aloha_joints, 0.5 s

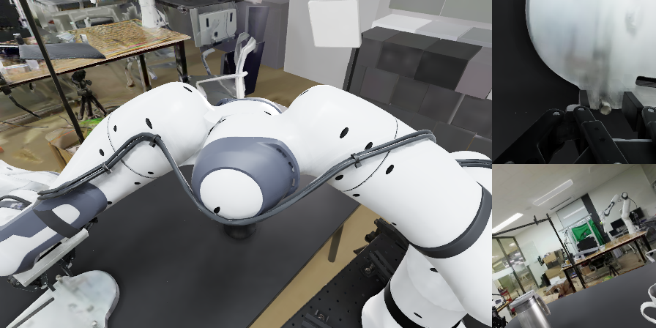R joints 36 63 10 -62 -10 123 27, 566 515 38, -1 -2 -100, -33 94 -1, 40. Camera 5 398 687, 60 -49 -63, -63 -78 0
[0.629, 1.091, 0.180, -1.079, -0.178, 2.139, 0.469, 0.45]

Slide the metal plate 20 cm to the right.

[0.620, 1.087, 0.184, -1.099, -0.174, 2.171, 0.446, 0.45]
